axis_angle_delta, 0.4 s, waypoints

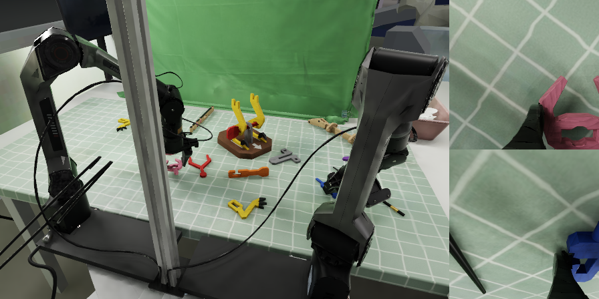R 287 -314 15, 36 35 -86, -71 71 -1, 34. L 238 147 38, 20 17 -97, 60 -80 -2, 55. Camera -390 -207 531, 81 25 -54, 29 -96 0

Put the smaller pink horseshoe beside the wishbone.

right gripper: 3.3
left position: -2.9 -2.7 0.5; rotation: -0.06 -0.23 -0.97 6.8; gripper: 1.5
